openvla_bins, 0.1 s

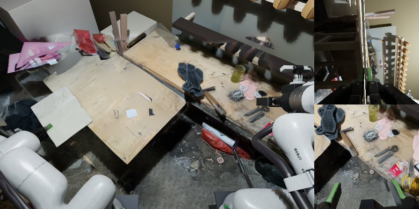R 423 -9 735, -1 1 100, 100 0 1, 85. L -617 129 1128, 66 -67 34, -4 -47 -88, 4. Camera 1046, -2 -48 -88

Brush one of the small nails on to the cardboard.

128 128 128 128 128 128 255 129 134 125 128 128 127 0
